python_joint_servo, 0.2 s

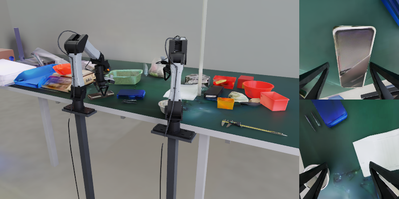R joints 19 123 122 -79 -19 -60, 411 -114 163, 5 36 -93, 99 -17 -1, 97. L joints 8 92 53 -49 0 39, 265 347 33, 4 0 -100, -51 -86 -2, 97. Camera -938 -675 559, 83 44 -36, 46 -89 -1
right.servo_j([0.328, 2.154, 2.131, -1.375, -0.332, -1.047])
right.gripper.move(0.097)
left.servo_j([0.138, 1.604, 0.932, -0.858, -0.001, 0.675])
left.gripper.move(0.097)

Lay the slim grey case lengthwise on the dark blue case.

right.gripper.move(0.098)
left.servo_j([0.134, 1.633, 0.909, -0.862, 0.000, 0.670])
left.gripper.move(0.098)
